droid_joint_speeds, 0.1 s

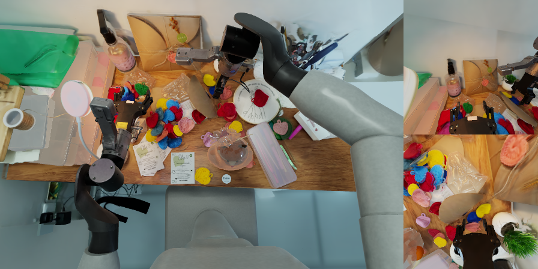R joints 74 11 -88 -54 18 52 59, 516 -30 36, 3 15 -99, 97 -24 0, 54. L joints 20 12 -2 -119 -11 25 -4, 467 220 121, 95 -15 -29, -16 -99 0, 71. Camera 193 29 756, 22 0 -98, -4 -100 -1

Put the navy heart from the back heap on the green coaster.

[-0.05, -0.04, 0.00, 0.10, -0.01, -0.07, -0.02, 0.25, 0.00, 0.00, 0.00, 0.00, 0.00, 0.00, 0.00, 0.00]
